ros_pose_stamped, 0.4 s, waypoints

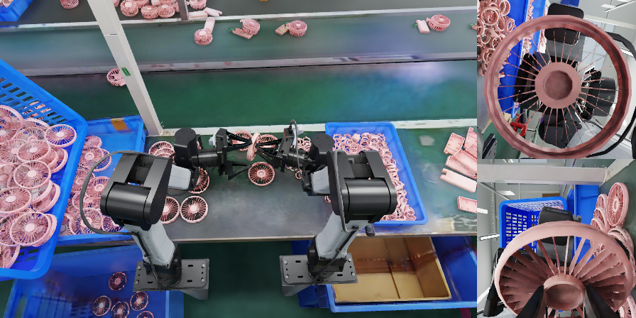R 326 -62 146, 38 92 -4, 3 -5 -100, 26. L 303 -20 152, 9 -99 -6, 21 -4 98, 97. Camera -119 3 825, 52 0 -86, -3 -100 -2
right_pose: {position: {x: 0.3257, y: -0.0622, z: 0.1464}, orientation: {x: -0.711, y: 0.125, z: -0.150, w: 0.676}}
right_gripper: {position: 0.0259}
left_pose: {position: {x: 0.3025, y: -0.0198, z: 0.1516}, orientation: {x: 0.720, y: 0.108, z: -0.037, w: 0.684}}
left_gripper: {position: 0.0972}

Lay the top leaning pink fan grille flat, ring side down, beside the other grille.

right_pose: {position: {x: 0.3248, y: -0.0624, z: 0.1510}, orientation: {x: -0.708, y: 0.110, z: -0.159, w: 0.679}}
right_gripper: {position: 0.0201}
left_pose: {position: {x: 0.3318, y: -0.0366, z: 0.1501}, orientation: {x: 0.724, y: 0.106, z: -0.028, w: 0.682}}
left_gripper: {position: 0.0979}
